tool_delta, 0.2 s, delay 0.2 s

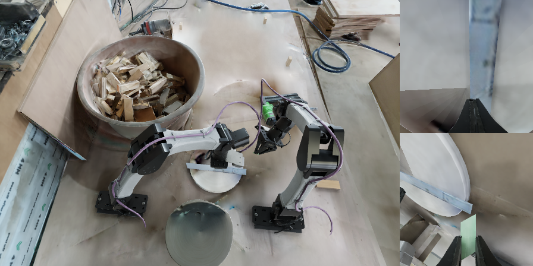R 264 836 379, -45 83 -33, 88 47 -2, 12. L 99 872 342, 5 100 2, -12 2 -99, 0. Camera 937, 2 87 49, 100 -2 0

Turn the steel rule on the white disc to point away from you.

R500500500500500500488 L492509509497493499500
